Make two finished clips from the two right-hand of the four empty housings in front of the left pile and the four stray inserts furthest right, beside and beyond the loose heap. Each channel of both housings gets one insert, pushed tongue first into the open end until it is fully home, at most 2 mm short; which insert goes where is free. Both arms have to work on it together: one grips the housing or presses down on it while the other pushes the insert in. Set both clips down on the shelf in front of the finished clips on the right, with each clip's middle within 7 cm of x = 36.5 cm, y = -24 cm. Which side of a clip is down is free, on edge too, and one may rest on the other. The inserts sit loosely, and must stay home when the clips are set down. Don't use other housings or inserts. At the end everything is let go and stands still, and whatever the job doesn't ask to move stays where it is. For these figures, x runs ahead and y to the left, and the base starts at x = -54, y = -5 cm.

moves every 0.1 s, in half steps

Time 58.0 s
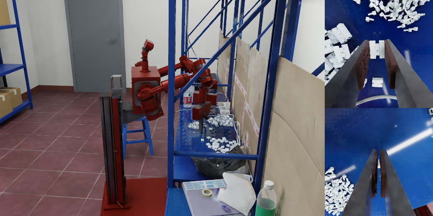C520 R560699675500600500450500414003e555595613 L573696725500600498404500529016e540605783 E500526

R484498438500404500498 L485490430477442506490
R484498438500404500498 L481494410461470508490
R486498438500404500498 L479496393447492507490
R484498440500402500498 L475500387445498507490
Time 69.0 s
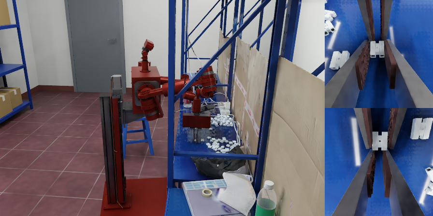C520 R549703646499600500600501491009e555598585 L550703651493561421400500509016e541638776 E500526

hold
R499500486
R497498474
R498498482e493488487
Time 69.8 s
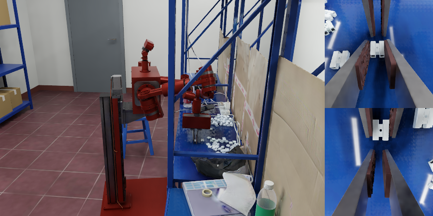C520 R548704643499600501600501491009e554597583 L550703651493561421400500509016e541638776 E500526

L500500500500500500514
L500500500500500500512
hold
hold
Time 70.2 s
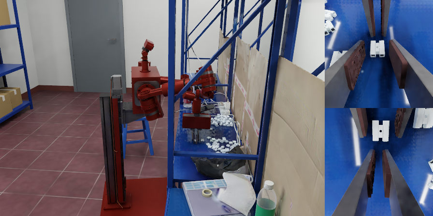C520 R548704643499600501600501491009e554597583 L550703651493561421400500509028e541638776 E500526

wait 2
L501492510
L504484522
R500488500 L518478556510500499500
R500478498 L530474585518500500500
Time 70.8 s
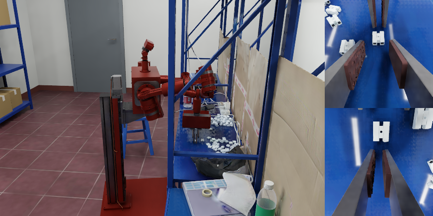C520 R548702644499600501600501491009e554597584 L551700660493565424400500509028e542633781 E500526

R504472519500482500500 L547474611528498497500
R506470539500466500500 L556482626537500496500
R511480573500446500506 L559482631539500496500
R516492600500428500506 L557484630541500496500
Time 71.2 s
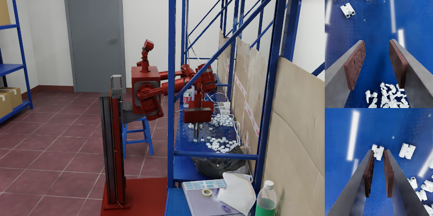C520 R550697651499600500599501516012e555596589 L561697683494581441400499509028e543622790 E500526

R517500614500420500500 L544488627547500495500
R515502614500418500500 L530492624551500495500
R511508596500432500500 L520494621555500493500
R509514575500448500500 L515496616559500494500
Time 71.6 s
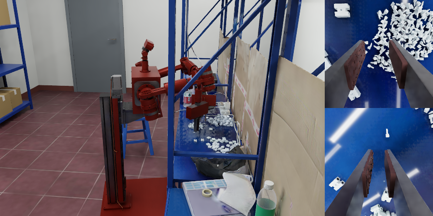C520 R554698677499600501571500571014e558603611 L569695713498598480400500509028e541608787 E500526

R504516541500472500500 L509498585545500494500
R501516514500492500500 L506498559530500497500
R502510502 L503498530516500498500
R500502500 L501498506
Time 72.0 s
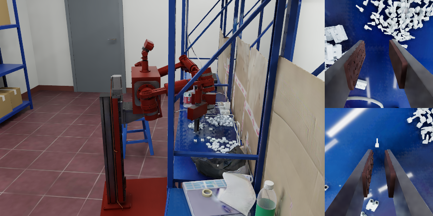C520 R554701680499600501565500576014e558606615 L569695724500600499400500509028e539604781 E500526

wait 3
R498502502
R492506501
R494512499
R498516500
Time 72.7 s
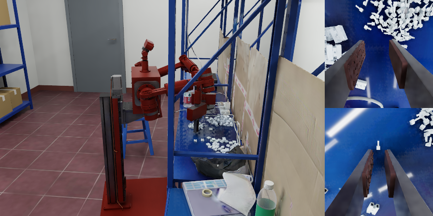C520 R553702680499600501565500576014e559607616 L569695724500600499400500509028e539603781 E500526

R498514500
R498510500
R500506500
hold
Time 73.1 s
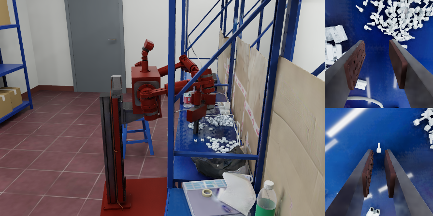C520 R553704680499600501565500576014e559608616 L569695724500600499400500509028e539603781 E500526

hold
hold
R500498500500500500487
R500498500500500500487
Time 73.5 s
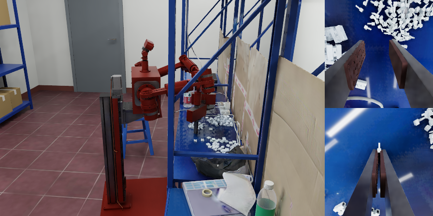C520 R553704680499600501565500576002e559608616 L569695724500600499400500509028e539604782 E500526

hold
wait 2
R500490500 L496500478488500503500
R500478500 L495500455476500504500
R497472472500520500499 L494498419457500504500
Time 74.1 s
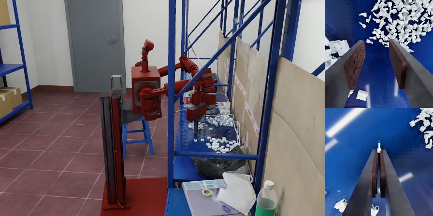C520 R553703680499600501565500576003e559607616 L569694719500600491400500509028e539604783 E500526

R492472443500538500499 L491498391445500504500
R489482408500560500499 L480500379443498506500
R486492384500578500499 L473502377443498506500
R485496374500582500499 L459506373449500505500
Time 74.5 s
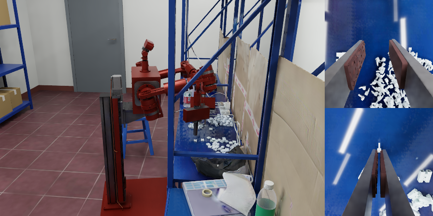C520 R550699662499600500591501542003e558600599 L565694694496587451400500508028e542616792 E500526

R485496376500582500499 L445508370455500505500
R488504406500564500499 L439510369459502504500
R492512439500548500499 L439510371459502504500
R498516478500526500499 L455518395472500503500
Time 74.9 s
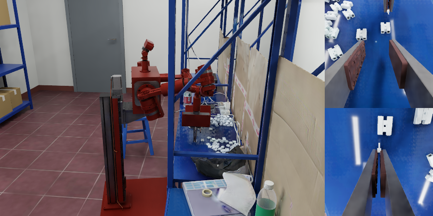C520 R547700642499600501600501493003e553595581 L555696666494567426400500508028e543629786 E500526

R502516502 L470526419482500502500
R499508506 L485522450492500501500
L493518473
Re498490504 L499508488
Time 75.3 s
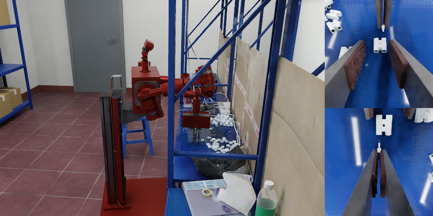C520 R547702642499600501599501490003e553596581 L551701654494561421400500508028e542637778 E500526

Re497490506 L498502496
hold
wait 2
L498500498
R500500502 L498502496
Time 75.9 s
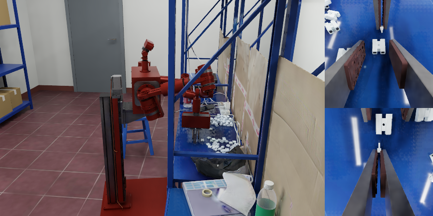C520 R547702642499600500599501490003e553595582 L550701653493561421400500508028e542637777 E500526

R500504504 L497504494500502500500
R500504504 L497504490
R500504504 L497504490
R500504504 L497504494
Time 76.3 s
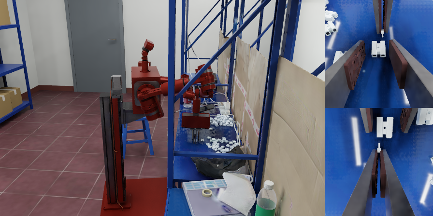C520 R547702643499600501600501490003e553595583 L550702652493561421400500509028e541638776 E500526

R500504502 L498502498
hold
L500498498500502500481e498510500
L498498498500502500481e498510500
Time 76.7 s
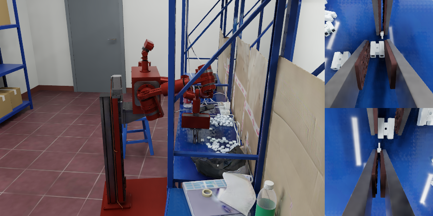C520 R547703643499600501600501490003e553596583 L550702651492561421400500510016e541639776 E500526

L498500500500500500493
L500500500500500500494
L500500500500500500494
L500500500500500500494
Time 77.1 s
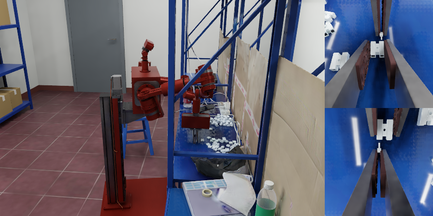C520 R547703643499600501599501490003e554596583 L549702651492561421400500510016e541640776 E500526

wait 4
R500504502
R502506504
R502504502
hold
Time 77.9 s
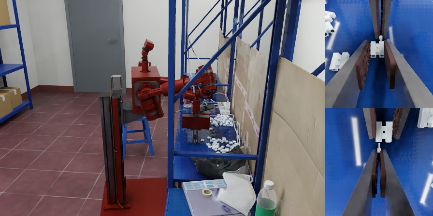C520 R547704643499600501599501490003e554596584 L549702651492561421400500510016e541640776 E500526

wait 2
R500498502
R500498504
R499500508
R501500510
R501498510
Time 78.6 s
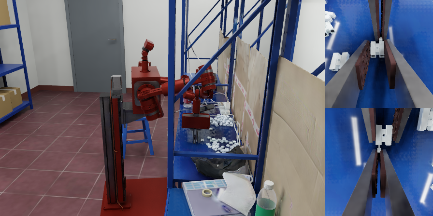C520 R547704644499600500599501490003e554596585 L549702651492561421400500510016e541640776 E500526

R501498510
R499500508
R499500506
hold
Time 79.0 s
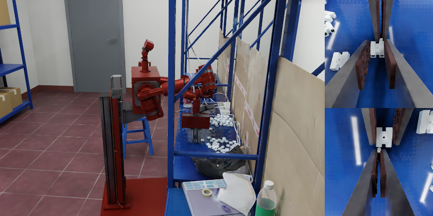C520 R547704645499600499599501490003e555596586 L549702651492561421400500510016e541640776 E500526

hold
hold
hold
hold
R500500500500500500514
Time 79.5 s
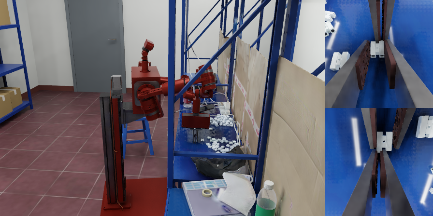C520 R547704646499600500599501490006e555597586 L550702651492561421400500510016e541640776 E500526

R500500498500500500507
hold
hold
hold
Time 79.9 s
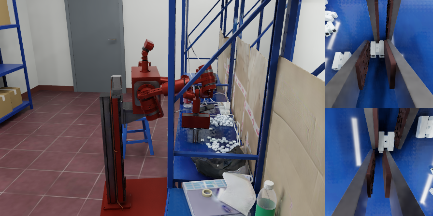C520 R547704646499600501599501490009e555597586 L550702651493561421400500509016e541640776 E500526

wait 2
R498498496
R499498492
R499500490
R499500490
R507500493
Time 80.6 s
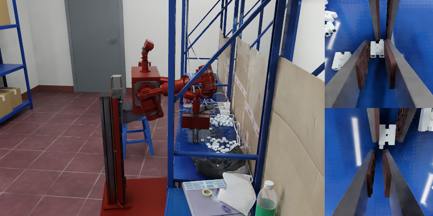C520 R547704644499600501599501490009e554597585 L550702651493561421400500509016e541640776 E500526

R513500495
R508500505
R503500512
R503500512
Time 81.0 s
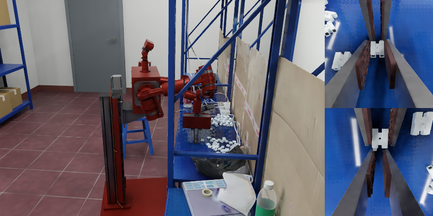C520 R549704645499600501600501490009e554597585 L550702651493561421400500509016e541640776 E500526

R501500510
R499498506
hold
R499500486
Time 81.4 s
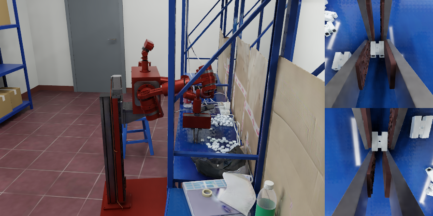C520 R549704646499600500599501490009e555597586 L550702651493561421400500509016e541640776 E500526

R497500472
R498500480
R501500494
Re498490504
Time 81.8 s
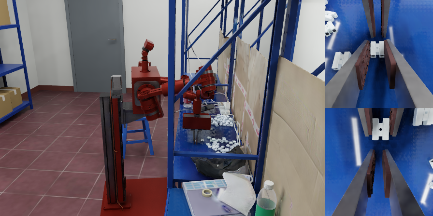C520 R549704643499600501599501490009e554597583 L550702651493561421400500509016e541640776 E500526

Re498490504
hold
hold
hold
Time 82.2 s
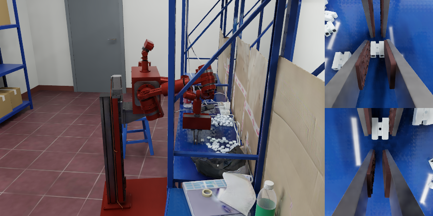C520 R549704643499600501599501490009e554596583 L550702651493561421400500509016e541640776 E500526

L500500500500500500514
L500498500500500500512
L500498500500500500505
hold
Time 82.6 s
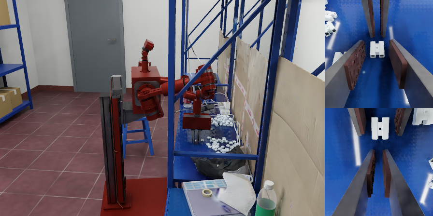C520 R549704643499600501599501490009e554596583 L550702651493561421400500509028e541640776 E500526

hold
hold
R504488502 L499488506
R508478505 L501478512
R513460509 L504462520
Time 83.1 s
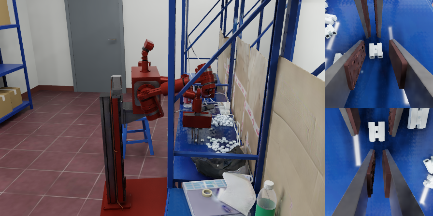C520 R550701644499600501600501490009e553594583 L549699653492561421400500510028e541637777 E500526

R519448512 L505448527
R515456510 L506456523
R511470507 L504468517
R506484505 L501484508
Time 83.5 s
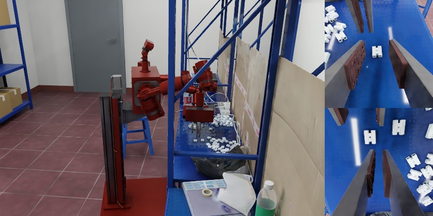C520 R553694646499600501599501490009e551591583 L550691657492561421400500510028e543632782 E500526

R502494500 L502496502
hold
hold
hold
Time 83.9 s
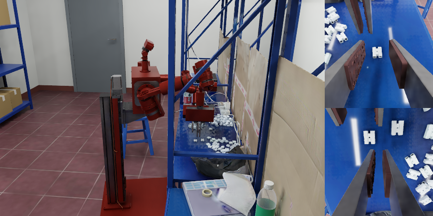C520 R553693646499600501599501490009e551591583 L550691657492561421400500510028e543632782 E500526

hold
hold
hold
hold
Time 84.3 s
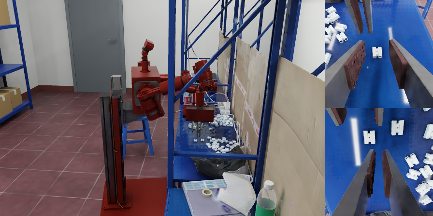C520 R553693646499600501599501490009e551591583 L550691657492561421400500510028e543632782 E500526

hold
hold
hold
hold
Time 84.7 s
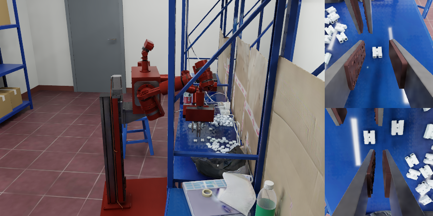C520 R553693646499600501599501490009e551591583 L550691657492561421400500510028e543632782 E500526

done
